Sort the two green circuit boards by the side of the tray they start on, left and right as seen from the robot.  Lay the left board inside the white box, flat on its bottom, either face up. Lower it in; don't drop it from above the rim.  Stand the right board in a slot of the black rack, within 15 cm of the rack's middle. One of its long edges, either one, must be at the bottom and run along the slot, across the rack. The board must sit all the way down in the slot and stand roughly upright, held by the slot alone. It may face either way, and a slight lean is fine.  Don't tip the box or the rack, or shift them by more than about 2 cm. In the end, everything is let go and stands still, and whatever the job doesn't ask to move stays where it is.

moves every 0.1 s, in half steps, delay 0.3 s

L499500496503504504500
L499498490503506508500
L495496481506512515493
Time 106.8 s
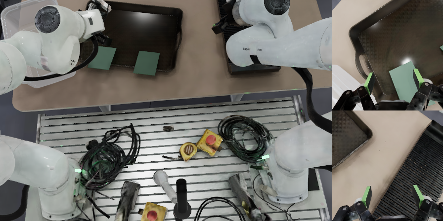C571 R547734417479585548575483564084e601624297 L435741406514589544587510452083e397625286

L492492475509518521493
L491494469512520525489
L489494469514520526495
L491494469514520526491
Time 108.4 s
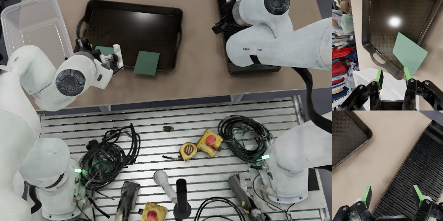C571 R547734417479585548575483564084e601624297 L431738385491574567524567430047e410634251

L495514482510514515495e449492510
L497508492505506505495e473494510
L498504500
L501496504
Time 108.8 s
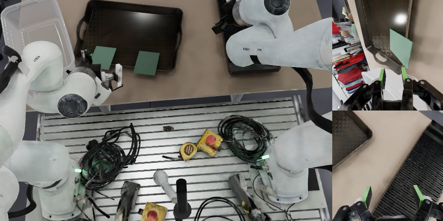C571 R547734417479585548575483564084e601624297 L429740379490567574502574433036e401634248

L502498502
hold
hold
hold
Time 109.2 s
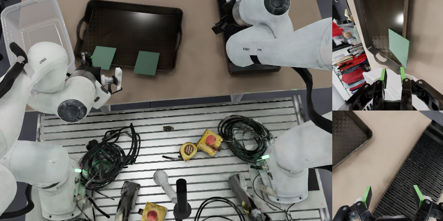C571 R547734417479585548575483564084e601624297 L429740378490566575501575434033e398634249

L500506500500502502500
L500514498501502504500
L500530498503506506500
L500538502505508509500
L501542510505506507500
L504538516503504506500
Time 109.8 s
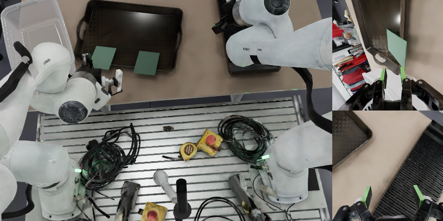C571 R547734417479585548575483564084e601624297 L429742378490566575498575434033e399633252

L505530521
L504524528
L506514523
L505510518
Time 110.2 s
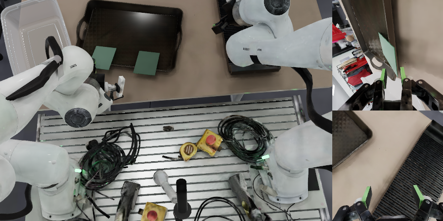C571 R547734417479585548575483564084e601624297 L429751379490564576491576436033e400628264

L501500508502502500494
L501492506502502500494
L499484508502500500485e510502484
L502476512500500500490e511504478
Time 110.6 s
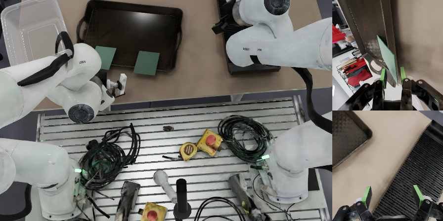C571 R547734417479585548575483564084e601624297 L430754383490564577491576436032e401626273

L502470514500500500482
L502470514500500500491
L500468512500500500485
L499464510500500500493
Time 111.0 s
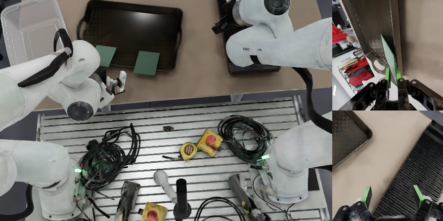C571 R547734417479585548575483564084e601624297 L430750385490563577491576436016e403627271

L499456506500500500494
L498456502
L496466499
L498478498
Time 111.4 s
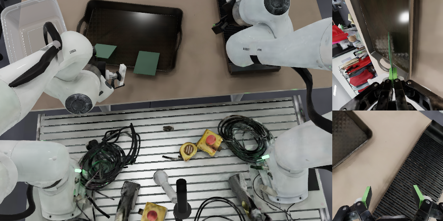C571 R547734417479585548575483564084e601624297 L431743388490563577491577436002e403628266

L497492496
L500496498
hold
hold
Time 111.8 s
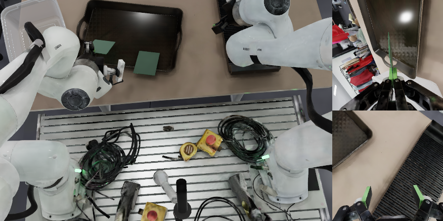C571 R547734417479585548575483564084e601624297 L431737388490563577491576436002e404630259

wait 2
L492486501
L488474504500496500497
L477448506500494500497
L471432506498492500497
L459414508498490500497
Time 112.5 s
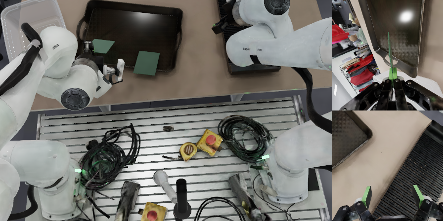C571 R547734417479585548575483564084e601624297 L430736388490563577491577436002e403631256

L453412509496490501497
L440428517498490500497
L427442523498490500497
L423470526498490500497
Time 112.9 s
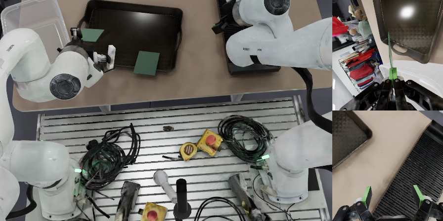C571 R547734417479585548575483564084e601624297 L423720391485563576495577436002e399636245

L431484524498492500497
L435494522500492500497
L458498518
L458498518500496500497
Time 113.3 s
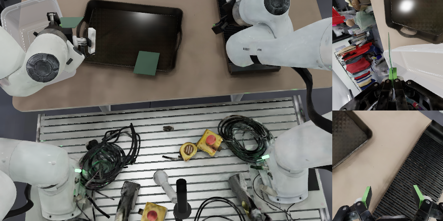C571 R547734417479585548575483564084e601624297 L408710395479564574500576435002e390639241

L448498520498494500497e493486523
L425496525498492500497e496484531
L454500519
L456502519500496500497
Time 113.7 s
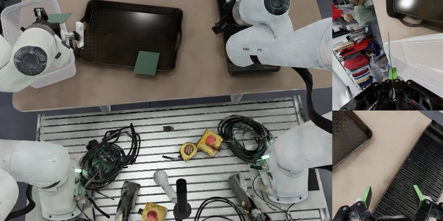C571 R547734417479585548575483564084e601624297 L398709398475564573504576435002e392637244

L444504520500494500497
L425502527500492500497
L435520526500494500497
L443536523500494502497
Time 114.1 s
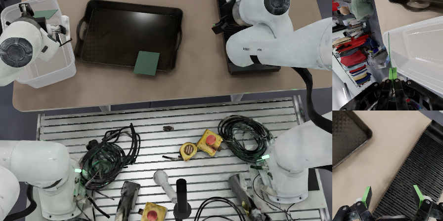C571 R547734417479585548575483564084e601624297 L387709402472564571507576435002e393634249

L460536518
L474544516e503480562
L481554511e493484564
L483566507
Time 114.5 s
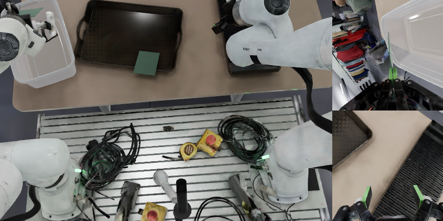C571 R547734417479585548575483564084e601624297 L374713406468564570510575435002e395630259

L485566510
L491556507
L495554505
L497534505
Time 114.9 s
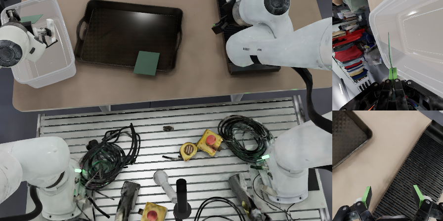C571 R547734417479585548575483564084e601624297 L370725407468564570510575435002e395627271

L497526505
L496526503
L496530503
L499524504
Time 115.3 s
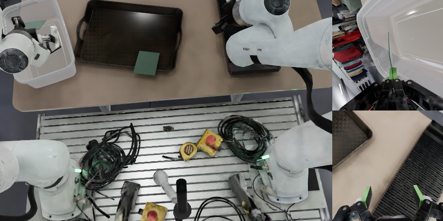C571 R547734417479585548575483564084e601624297 L369734408468564570510576435002e391626279

L497516505
L496512503
L496514503
L498516502
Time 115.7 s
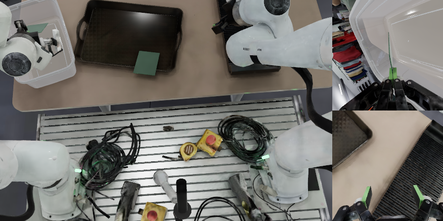C571 R547734417479585548575483564084e601624297 L369739408468564570510576435002e389626283

L498516502
L498512502
L498504502
L496502503
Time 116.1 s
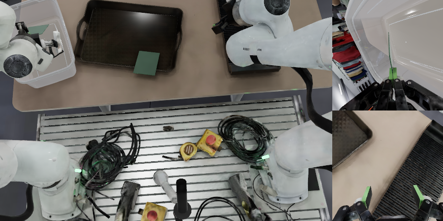C571 R547734417479585548575483564084e601624297 L369741408468564570510576435002e389626284

L496502503
hold
hold
hold
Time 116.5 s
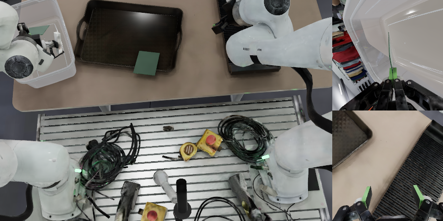C571 R547734417479585548575483564084e601624297 L369742408468564570510576435002e389626285

hold
L500500500500498500514
hold
L502502500498500500517
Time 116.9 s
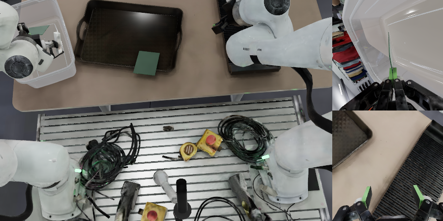C571 R547734417479585548575483564084e601624297 L369742408468564570510576435002e389626286

L502504500498500500508
L500504500500500498520
L498504500500500500517
L500504500500500500532
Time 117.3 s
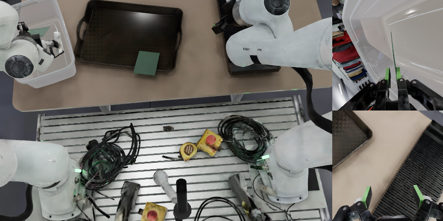C571 R547734417479585548575483564084e601624297 L369742408468564570510575435018e389626286

L500504500500500500523
L500502500500500500531
L500500498500500500522
L505494491500500500517
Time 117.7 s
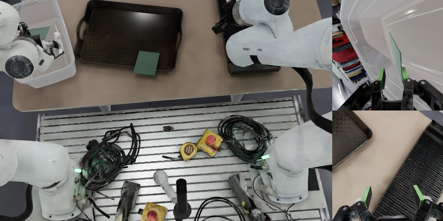C571 R547734417479585548575483564084e601624297 L369743408468564570510575435043e389626287

L508486485500500500508
L509466478
L506452475
L507432479
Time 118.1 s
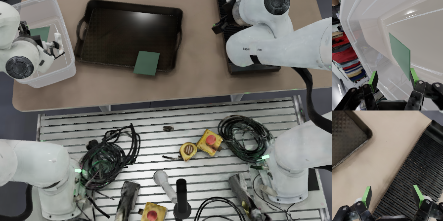C571 R547734417479585548575483564084e601624297 L369743407468564570510575435072e389626285

L507420481
L506404485
L504402483
L504402483
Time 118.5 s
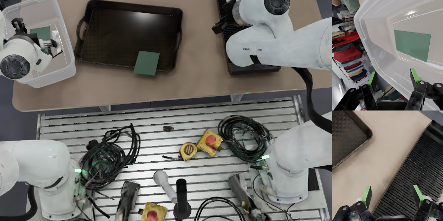C571 R547734417479585548575483564084e601624297 L371732404468564570510576435073e392627273

L506400483e477546386
L506416485e455542404
L506444487
L501486496
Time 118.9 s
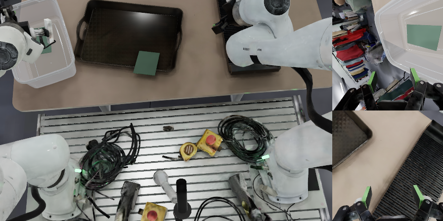C571 R547734417479585548575483564084e601624297 L372716402468564570510576436073e400630259

hold
hold
hold
hold
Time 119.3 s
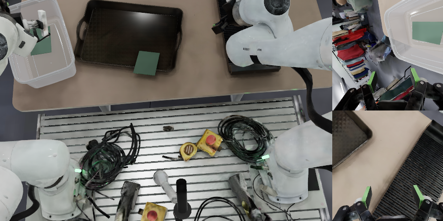C571 R547734417479585548575483564084e600624297 L373704400468564570510575435073e394636245

R487500492501500494500
R473500484501498490500
R453498471501498482492
R448494465501498478492
R451496467503498477493
R451496469503498479494
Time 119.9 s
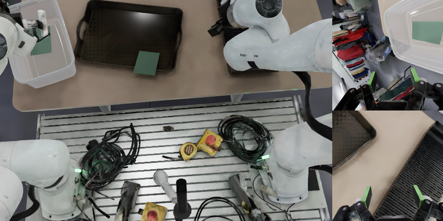C571 R543735414482586548573479565083e598624295 L372704400468564570510575435073e394636245

R449498469503498479494
R442496464502498475494
R467494481502500486500
R469496482502500486494
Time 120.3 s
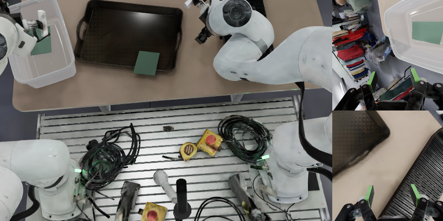C571 R532734407494587548567468566073e592625291 L372704400468564570510575435073e394636245

R458500476501498482494
R433498459502498475494
R461494480502500486500
R470500486502500486494
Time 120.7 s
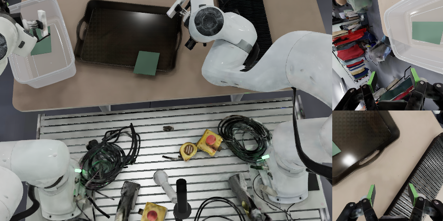C571 R523734401504587549562459567067e588625290 L372704400468564570510575435073e394636245

R459502480501496482494
R434498461502496475495
R461494480502500486500
R467498485502500486494
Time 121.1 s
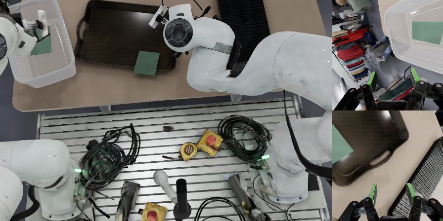C571 R514734395514585550554451568060e585626293 L372704400468564570510575435073e394636245

R456500478503496481494
R433496459503498477494
R461496482502500488500
R466498487502500486494
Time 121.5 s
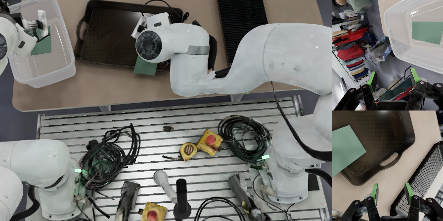C571 R506733391522583551548445569057e583626302 L372704400468564570510575435073e394636245

R456496474503496481494
R433496455502498475495
R461498484502500486500
R466502489504500485494
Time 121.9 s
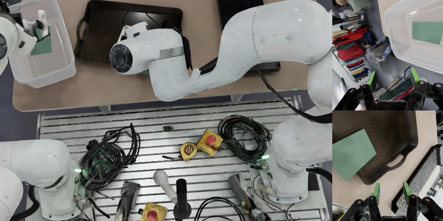C571 R495733384532578553537438569047e579630321 L372704400468564570510575435073e394636245

R456506478503496481494
R440514462502496475495
R450520473503498479495
R466520491502500486495
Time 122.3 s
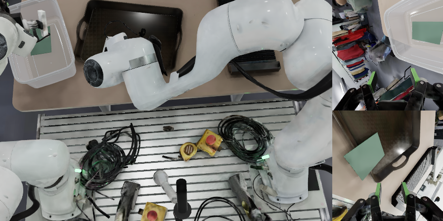C571 R486734378541573555528433569041e569639332 L372704400468564570510575435073e394636245

R472522490502498488500
R476516489502498490500
R480510491503500491500
R488506498
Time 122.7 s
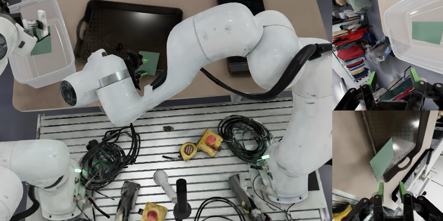C571 R477739372549566557517429568033e554650336 L372704400468564570510575435073e394636245

R492508499499500496500
R492508499501498496500
R491506495501498494500
R489508496501500494500
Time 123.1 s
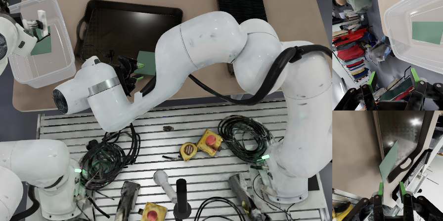C571 R474741370552563557513428568033e548655335 L372704400468564570510575435073e394636245

R490508498
R492506501502500498500
hold
hold
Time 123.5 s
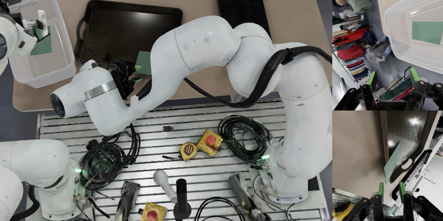C571 R472743369554562558510428568033e545658335 L372704400468564570510575435073e394636245

R498496502
hold
hold
hold
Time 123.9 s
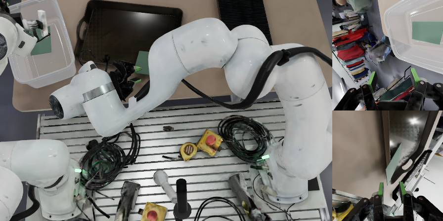C571 R472744369554561558510427568033e544659334 L372704400468564570510575435073e394636245

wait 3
R501508504
R503514508
R505528518
R506536525
R504538530
R504534530
